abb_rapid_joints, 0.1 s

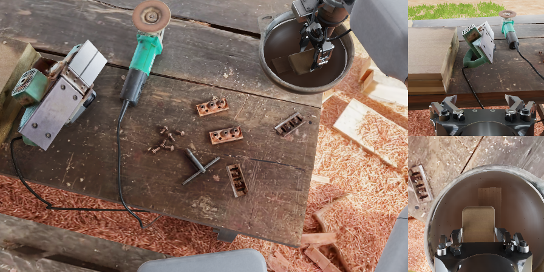R joints -140 -54 96 49 17 3 -82, 637 -343 79, 2 0 -100, 98 22 2, 60. L joints 137 -50 -110 -123 -55 31 47, 299 451 154, 75 -29 -59, -37 -93 -2, 88. Camera 130 -6 885, 37 -4 -93, -12 -99 0
T_ROB_R: MoveAbsJ [-139.9,-54.1,96.3,49.1,17.1,3.1,-81.8], vmax, fine, tool0;
T_ROB_R: g_MoveTo 59.7;
T_ROB_L: MoveAbsJ [137.1,-50.3,-109.8,-122.9,-54.6,30.7,47.0], vmax, fine, tool0;
T_ROB_L: g_MoveTo 87.8;

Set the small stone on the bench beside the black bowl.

T_ROB_R: MoveAbsJ [-132.5,-54.4,91.6,53.0,20.7,0.2,-81.4], vmax, fine, tool0;
T_ROB_R: g_MoveTo 45.3;
